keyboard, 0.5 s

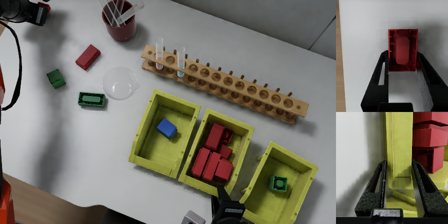R 111 894 66, -14 59 79, 25 -75 61, 27. L -340 908 530, 14 91 39, 95 -1 -32, 31. Camera 937, 0 96 28, 100 0 0

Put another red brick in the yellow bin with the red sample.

R> x13 L> d22 r86 s60 i2 e2 x11
